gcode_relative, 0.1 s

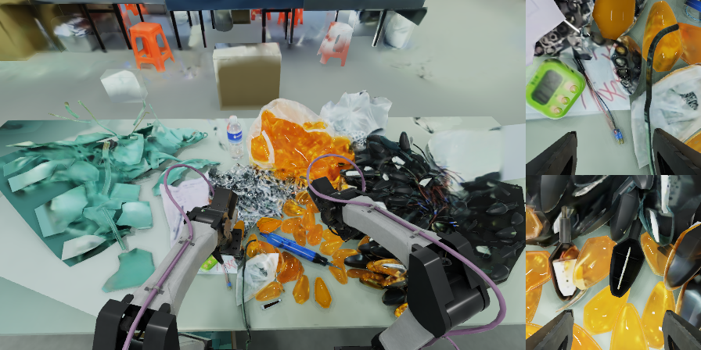R 343 -206 148, 35 -52 -78, -90 -41 -13, 53. L 273 172 141, 25 -2 -97, -9 -100 0, 47. Camera -62 75 827, 67 -2 -74, -2 -100 0

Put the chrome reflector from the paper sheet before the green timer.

T1 G91 G1 X3.5 Y1.4 Z-10.5 A-0.1 B-0.8 C-3.5 S53.4
T2 G91 G1 X1.1 Y-2.2 Z-10.8 A0.0 B0.2 C-0.1 S45.9
